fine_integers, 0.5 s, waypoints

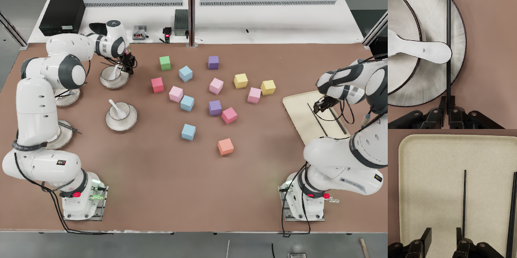R 389 -683 101, -1 4 -100, 27 -96 -4, 37. L 713 386 35, 0 0 -100, 93 -36 0, 5. Camera -242 -7 1119, 45 0 -89, 0 -100 0
38869,-68297,10086,-30721,-4292,92,3704,71264,38636,3456,25929,17703,-31,543

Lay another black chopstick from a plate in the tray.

41222,-61832,13080,-30367,-3795,177,4599,72486,37860,6335,25934,17667,-28,23
